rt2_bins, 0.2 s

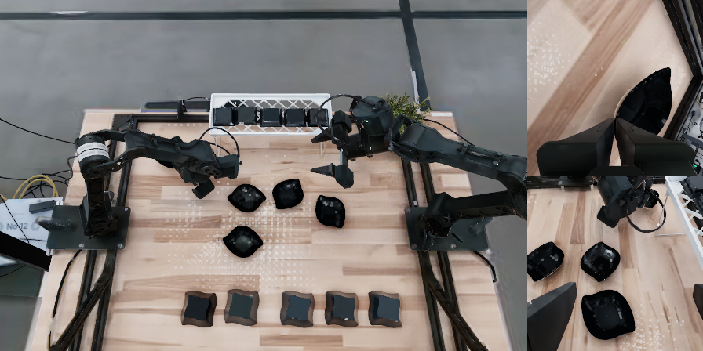R 129 -120 215, 6 83 -56, 100 -6 1, 79. L 185 254 36, 47 44 -77, 57 51 64, 2. Camera -303 10 1049, 41 0 -91, 0 -100 0

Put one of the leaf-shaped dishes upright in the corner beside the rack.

0 128 128 128 128 128 128 0 128 127 123 128 128 127 255
